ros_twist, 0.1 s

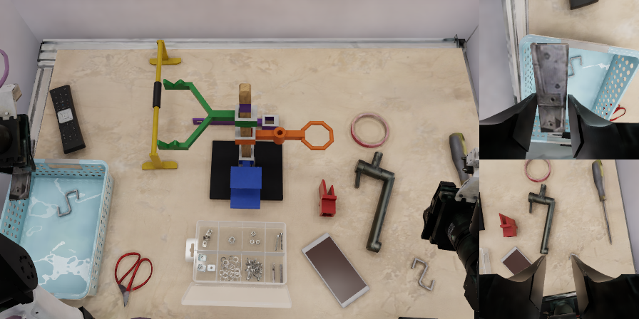R 206 -325 258, 74 -11 -66, -15 -99 0, 35. L 340 457 168, 29 5 -96, 10 -99 -2, 38. Camera -7 1 983, 40 2 -92, 0 -100 -2

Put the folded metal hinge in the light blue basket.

right_twist: {linear: {x: 0.000, y: 0.000, z: 0.000}, angular: {x: 0.00, y: 0.00, z: 0.00}}
right_gripper: {position: 0.034}
left_twist: {linear: {x: -0.246, y: -0.004, z: -0.106}, angular: {x: 0.00, y: 0.01, z: -0.15}}
left_gripper: {position: 0.000}
